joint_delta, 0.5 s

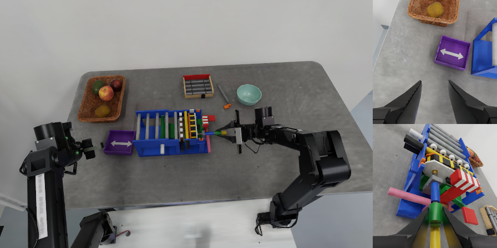R joints 1 91 41 0 -62 -81, 328 -142 110, 27 87 -42, 86 -2 52, 18. L joints 14 51 60 -61 6 3, 233 349 226, 58 8 -81, 16 -99 2, 35. Camera -134 23 865, 57 -4 -82, -8 -100 -1

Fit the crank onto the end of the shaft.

R515500497519513520482 L500500500500500500499
